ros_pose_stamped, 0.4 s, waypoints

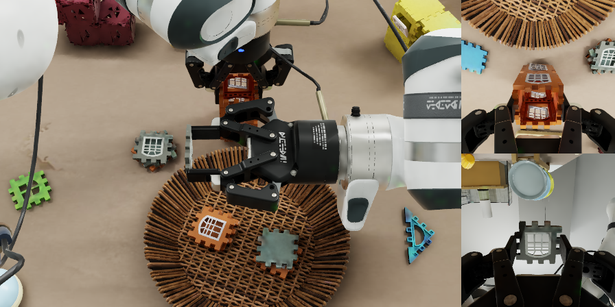R 390 59 186, -5 100 -1, -100 -5 0, 54. L 549 13 82, 1 1 -100, -7 100 1, 56. Camera -7 2 867, 50 2 -86, 4 -100 0
right_pose: {position: {x: 0.3900, y: 0.0587, z: 0.1860}, orientation: {x: -0.513, y: 0.491, z: 0.510, w: 0.486}}
right_gripper: {position: 0.0538}
left_pose: {position: {x: 0.5491, y: 0.0128, z: 0.0817}, orientation: {x: -0.033, y: 0.999, z: 0.003, w: 0.003}}
left_gripper: {position: 0.0556}

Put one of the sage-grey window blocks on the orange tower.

right_pose: {position: {x: 0.3896, y: 0.0592, z: 0.1857}, orientation: {x: -0.511, y: 0.491, z: 0.513, w: 0.486}}
right_gripper: {position: 0.0140}
left_pose: {position: {x: 0.5483, y: 0.0152, z: 0.0817}, orientation: {x: -0.024, y: 1.000, z: 0.000, w: -0.001}}
left_gripper: {position: 0.0160}
